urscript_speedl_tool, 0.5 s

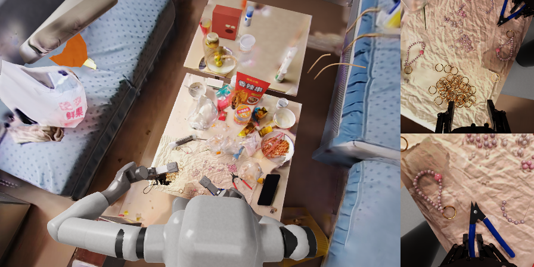R 71 1372 131, -18 97 16, 69 1 72, 14. L -184 1263 220, 42 90 9, 22 0 -98, 57. Camera 1389, -1 94 34, 100 1 0

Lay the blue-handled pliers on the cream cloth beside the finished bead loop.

speedl(in_tool([0.001, -0.002, 0.003, -0.01, 0.00, 0.00]), a=5) # right
rq_move(149) # right
speedl(in_tool([0.000, 0.000, 0.000, 0.00, 0.00, 0.00]), a=5) # left
rq_move(48) # left
